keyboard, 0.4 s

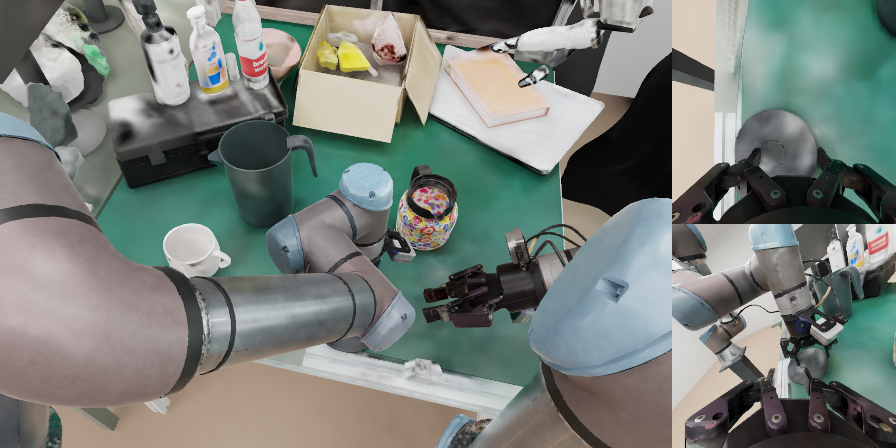R 161 733 360, -91 42 -3, 19 47 86, 47. L 42 846 421, -2 99 -10, 21 10 97, 87. Camera 858, 1 82 58, 100 -1 0

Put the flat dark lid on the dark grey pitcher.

R> a7 f3 x15 L> a1 r22 s5
